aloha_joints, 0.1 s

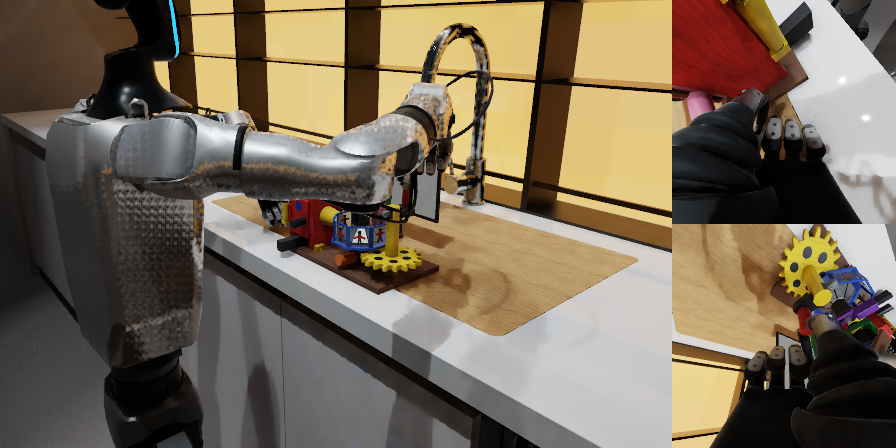R joints -72 -56 50 24 -2 -16 44, 387 -101 153, -12 27 -96, -86 -51 -4, 14, tips -4 -81 140, -3 -111 141, 3 -82 91, 19 -84 92, 32 -91 85. L joints -65 53 -53 31 -45 63 -32, 364 150 32, 4 -92 -40, 43 37 -82, 0, tips 1 95 132, 0 111 134, 6 89 85, 19 95 85, 32 100 78. Camera -221 -670 378, 60 73 -33, 77 -64 0
[-1.135, 0.920, -0.918, 0.545, -0.780, 1.092, -0.557, 0.00, 0.001, 0.095, 0.132, 0.000, 0.111, 0.134, 0.006, 0.089, 0.085, 0.019, 0.095, 0.085, 0.032, 0.100, 0.078, -1.253, -0.982, 0.864, 0.421, -0.039, -0.277, 0.762, 0.17, -0.004, -0.081, 0.140, -0.003, -0.111, 0.141, 0.003, -0.082, 0.091, 0.019, -0.084, 0.092, 0.032, -0.091, 0.085]

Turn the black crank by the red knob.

[-1.135, 0.920, -0.918, 0.545, -0.780, 1.092, -0.557, 0.00, 0.001, 0.095, 0.132, 0.000, 0.110, 0.134, 0.006, 0.089, 0.085, 0.019, 0.095, 0.084, 0.032, 0.100, 0.078, -1.252, -0.971, 0.869, 0.374, -0.039, -0.234, 0.765, 0.00, -0.004, -0.081, 0.140, -0.003, -0.111, 0.141, 0.003, -0.082, 0.091, 0.019, -0.084, 0.092, 0.032, -0.091, 0.085]
